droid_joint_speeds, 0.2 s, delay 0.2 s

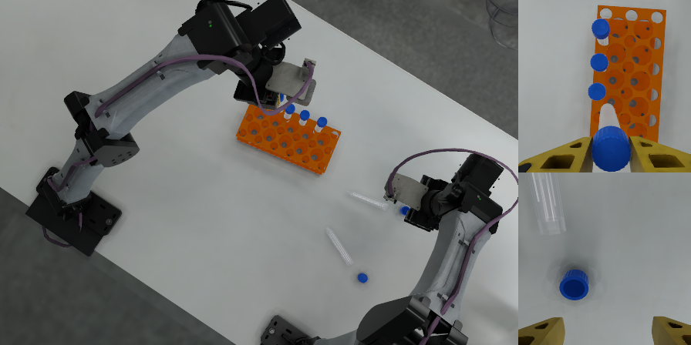R joints -4 122 97 -62 -1 -104, 419 -337 55, 6 2 -100, 98 17 6, 51. L joints -27 134 147 -88 21 45, 412 41 207, 7 -43 -90, -97 -26 4, 20. Camera 211 -50 971, 8 5 -100, 55 -84 0

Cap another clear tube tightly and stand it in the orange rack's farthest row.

[0.00, 0.01, 0.01, 0.00, 0.00, 0.00, 0.45, -0.01, -0.04, -0.19, 0.11, -0.03, 0.01, 0.92]
